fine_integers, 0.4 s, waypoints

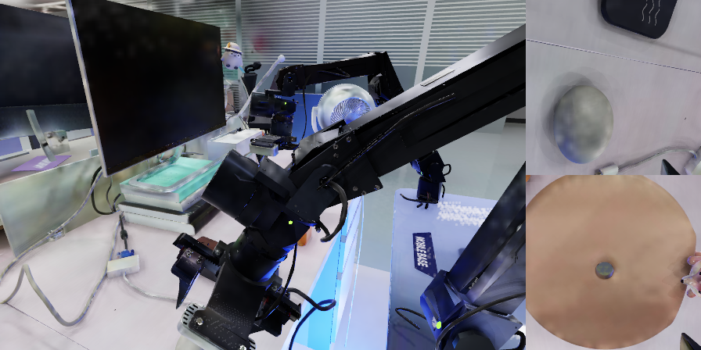R 385 -72 103, 2 17 -99, 99 -13 0, 86. L 291 399 79, 50 18 -85, 82 21 53, 70. Camera 109 639 377, 39 -85 -35, -91 -41 0
38549,-7212,10258,-22697,-19921,-1912,8648,29093,39921,7909,16747,21962,6731,7045

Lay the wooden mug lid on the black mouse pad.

38731,-7130,8458,-22702,-19940,-2151,8706,25857,37367,10909,23129,14885,13189,8707
